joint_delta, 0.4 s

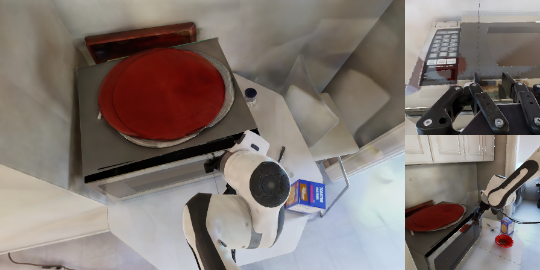R joints 22 -3 -17 -142 12 168 -16, 583 54 276, 47 11 -88, -22 98 1, 39. Camera 344 131 923, 45 -3 -89, -7 -100 0

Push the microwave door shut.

R507538500532536518473501
